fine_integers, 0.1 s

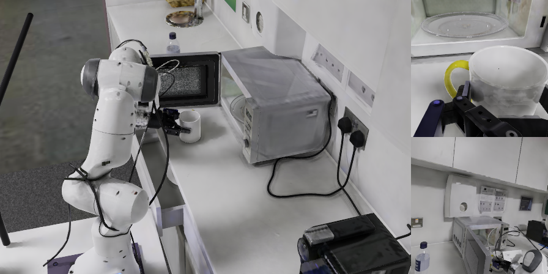R 483 -360 61, -14 -95 -26, -99 14 0, 82. Camera -1075 4 1201, 77 -21 -60, -26 -96 0
48274,-35967,6072,12798,-14844,9810,8160

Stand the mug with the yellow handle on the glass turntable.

47661,-36232,6939,12456,-14708,9686,4143
